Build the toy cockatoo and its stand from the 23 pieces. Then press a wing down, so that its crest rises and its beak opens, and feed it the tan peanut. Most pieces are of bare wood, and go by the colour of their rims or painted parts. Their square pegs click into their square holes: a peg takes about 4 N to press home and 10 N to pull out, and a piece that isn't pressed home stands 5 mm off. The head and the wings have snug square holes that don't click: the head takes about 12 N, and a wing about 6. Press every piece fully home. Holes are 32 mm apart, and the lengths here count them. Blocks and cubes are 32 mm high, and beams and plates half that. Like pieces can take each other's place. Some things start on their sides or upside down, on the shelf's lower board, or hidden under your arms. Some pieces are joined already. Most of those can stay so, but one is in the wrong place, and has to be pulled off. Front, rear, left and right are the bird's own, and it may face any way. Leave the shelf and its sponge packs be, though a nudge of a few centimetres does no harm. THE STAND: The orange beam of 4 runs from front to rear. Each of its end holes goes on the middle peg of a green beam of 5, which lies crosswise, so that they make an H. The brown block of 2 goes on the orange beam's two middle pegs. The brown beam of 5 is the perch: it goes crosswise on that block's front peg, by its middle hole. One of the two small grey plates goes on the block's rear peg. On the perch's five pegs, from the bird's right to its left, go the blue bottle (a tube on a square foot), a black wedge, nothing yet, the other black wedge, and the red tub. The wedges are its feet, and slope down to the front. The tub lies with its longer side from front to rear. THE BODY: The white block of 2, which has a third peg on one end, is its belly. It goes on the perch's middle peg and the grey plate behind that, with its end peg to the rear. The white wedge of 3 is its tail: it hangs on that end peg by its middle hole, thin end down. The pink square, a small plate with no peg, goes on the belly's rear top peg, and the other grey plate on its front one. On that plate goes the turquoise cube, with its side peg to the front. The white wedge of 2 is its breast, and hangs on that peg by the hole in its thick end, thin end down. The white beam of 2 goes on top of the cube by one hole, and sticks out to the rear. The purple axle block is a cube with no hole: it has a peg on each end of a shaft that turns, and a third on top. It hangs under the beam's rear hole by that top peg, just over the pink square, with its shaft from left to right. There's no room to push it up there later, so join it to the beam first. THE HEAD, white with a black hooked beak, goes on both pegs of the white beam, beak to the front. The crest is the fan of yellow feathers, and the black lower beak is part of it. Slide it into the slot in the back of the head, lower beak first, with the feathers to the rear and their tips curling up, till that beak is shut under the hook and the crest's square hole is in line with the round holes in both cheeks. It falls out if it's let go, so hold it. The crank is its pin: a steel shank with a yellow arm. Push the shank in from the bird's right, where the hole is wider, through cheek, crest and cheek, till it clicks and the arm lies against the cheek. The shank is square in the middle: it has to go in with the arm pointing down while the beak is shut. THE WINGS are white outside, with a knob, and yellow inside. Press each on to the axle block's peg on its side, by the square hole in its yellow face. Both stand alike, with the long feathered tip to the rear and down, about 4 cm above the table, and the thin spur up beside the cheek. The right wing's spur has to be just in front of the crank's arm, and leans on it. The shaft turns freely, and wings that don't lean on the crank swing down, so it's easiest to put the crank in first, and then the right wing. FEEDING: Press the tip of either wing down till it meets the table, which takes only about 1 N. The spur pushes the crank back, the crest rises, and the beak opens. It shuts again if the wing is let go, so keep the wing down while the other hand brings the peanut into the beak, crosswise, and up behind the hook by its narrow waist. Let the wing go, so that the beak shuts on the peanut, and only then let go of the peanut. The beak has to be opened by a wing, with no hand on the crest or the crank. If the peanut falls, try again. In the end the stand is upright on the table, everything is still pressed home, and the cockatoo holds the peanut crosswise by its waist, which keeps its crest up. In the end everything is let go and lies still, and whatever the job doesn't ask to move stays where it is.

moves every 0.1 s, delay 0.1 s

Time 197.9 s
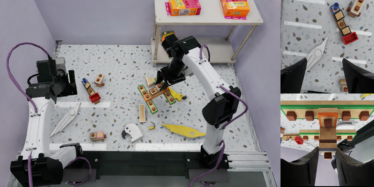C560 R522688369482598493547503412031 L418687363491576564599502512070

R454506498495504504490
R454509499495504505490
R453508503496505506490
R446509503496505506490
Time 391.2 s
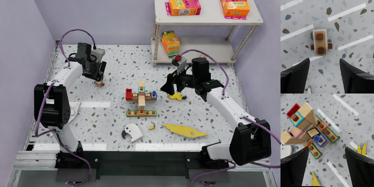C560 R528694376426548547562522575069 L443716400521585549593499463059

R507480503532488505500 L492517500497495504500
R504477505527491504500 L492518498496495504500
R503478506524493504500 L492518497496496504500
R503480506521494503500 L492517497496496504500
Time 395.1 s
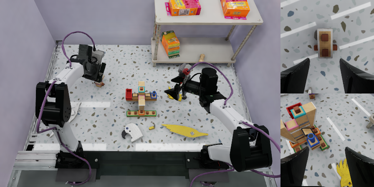C560 R532695375417527549550497586069 L441720401516586548594502467059

L501512503
L501513503499499500500
L502513505
L502509506
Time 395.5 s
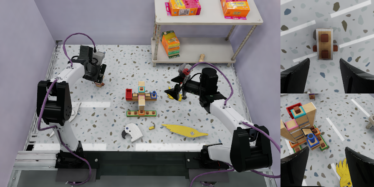C560 R532694375417526549550496586069 L441724401515587546594501467059

L503507508
L503506507
L503506507
L504507506
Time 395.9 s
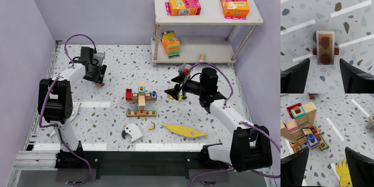C560 R532694375417526549550496586069 L441727402515587546595501468059

L504507506
L503505505
L503502505
L503500504
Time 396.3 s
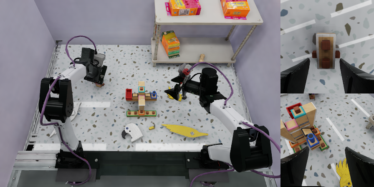C560 R532694375417526549550496586069 L441729402515588546595501468059

L503499504
L503499503
L502499503
L503499503
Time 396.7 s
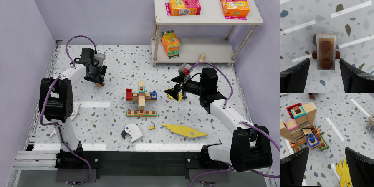C560 R532694375417526549550496586069 L441729403515587547595501468059

L502499503
L503499503
L503499503
L503499503
L503499503
L502499503
L502499502
L501499502
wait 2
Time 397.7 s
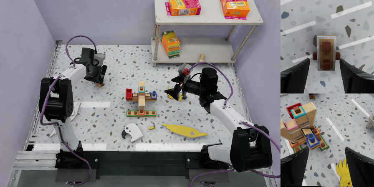C560 R532694375417526549550496586069 L441729403515587547595501468059

hold
L501499501501500500460
L501499500501500500460
L501500500501500500460
L501500500501500500470
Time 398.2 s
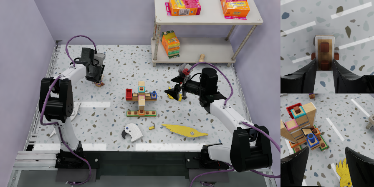C560 R532694375417526549550496586069 L441729403515587548595501469031

L501500500501500500470
L501500500500500500470
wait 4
L500489500
L500478500
L504456499
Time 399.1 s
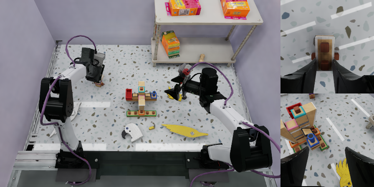C560 R532694375417526549550496586069 L441729403515587548595501469031

L509435499499499500490
L524421498500497500490
L537417493499496499490
L531439486498497499490
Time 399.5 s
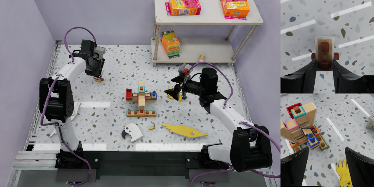C560 R532694375417526549550496586069 L444717406513587547595501470031

L535447477496495499490
L537452473494492500490
L546446470495490501490
L555442471497490500490
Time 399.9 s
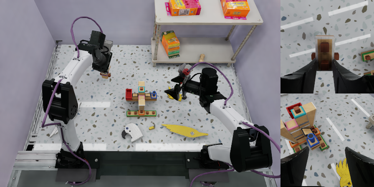C560 R532694375417526549550496586069 L457703402513589545596500473031

L549458468496490501490
L535473466493489502490
L525480467493488503490
L513484476495490503490
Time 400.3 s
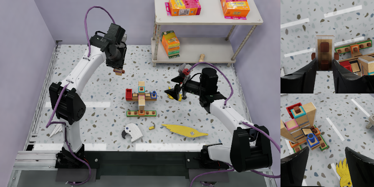C560 R532694375417526549550496586069 L475689396512588545598498478031

L515480476497491503490
L517477474499492503490
L523474471500492503490
L518479475500494502490
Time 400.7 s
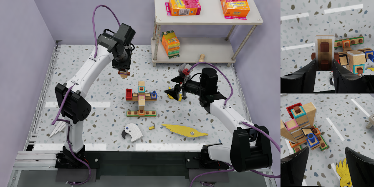C560 R532694375417526549550496586069 L483685390508590544599499485031

L516480473500493502490
L513481472500492503490
L517477468501491503490
L513481473501494502490
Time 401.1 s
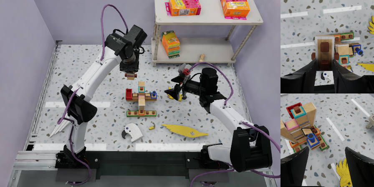C560 R532694375417526549550496586069 L491680383506589545599498489031

L516482473503494500490
L515484475505492499490
L522479477508491497490
L516488471506492500490
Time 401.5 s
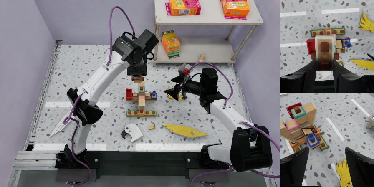C560 R532694375417526549550496586069 L499676376506588547600497493031

L505498467502494503490
L491507471499494506490
L486505481501494504490
L488495489505495499490
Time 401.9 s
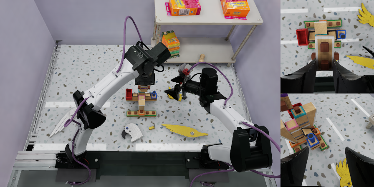C560 R532694375417526549550496586069 L505681367500589545600502496031

L492491493507497497490
L495488496508498496490
L498488499508499496490
L497490500507499497490
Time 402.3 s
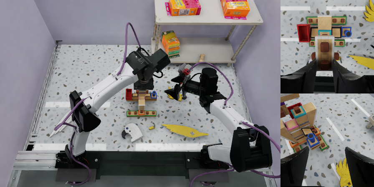C560 R532694375417526549550496586069 L504685364497589545600503499031

L495490500506499497490
L495488500506499497490
L494486499506500497490
L494485499506500497490
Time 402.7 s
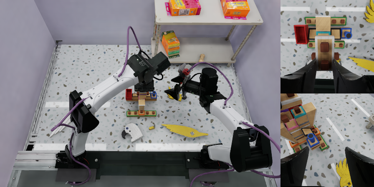C560 R532694375417526549550496586069 L504689364497589546600503500031

L494484499506500497490
L494484499505500498490
L494482499505500498490
L493482498505500498490
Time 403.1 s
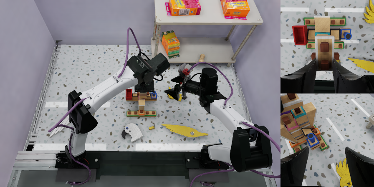C560 R532694375417526549550496586069 L504690365498589546600502500031

L493482498505500499490
L492482498505500499490
L492481498505500499490
L493481498505500499490
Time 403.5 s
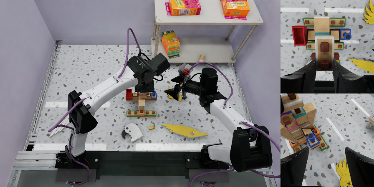C560 R532694375417526549550496586069 L504690365499588547600502500031

L492481497504500499490
L492481497504500499490
L492481497504500499490
L492481497504500499490
L492481497504500499490
L493482497504500499490
L494485498503500499490
L496492498
L498499499
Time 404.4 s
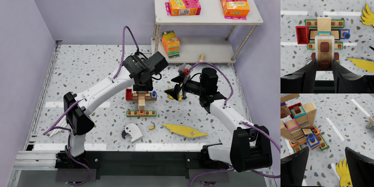C560 R532694375417526549550496586069 L503685364500587550600499500031

hold
hold
hold
hold
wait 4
